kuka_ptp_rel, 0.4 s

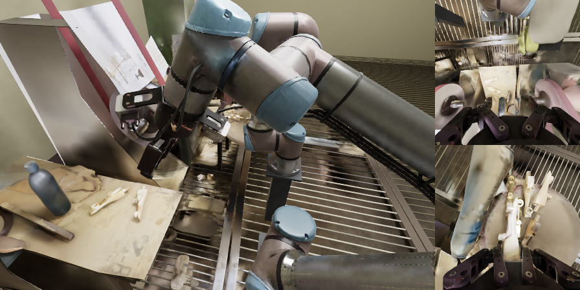R joints 11 -84 120 -125 -91 -105, 217 -657 97, 0 0 -100, -44 90 0, 40. L joints 73 -131 108 -93 -82 -12, 327 314 446, 47 1 -88, 2 100 2, 88. Camera 112 627 768, 20 -76 -62, -97 -24 -1

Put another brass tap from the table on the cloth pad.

R: PTP_REL {A1 -0.76, A2 2.15, A3 -1.40, A4 -0.73, A5 -0.02, A6 -0.32}
R: GRIP(0.0)
L: GRIP(87.6)
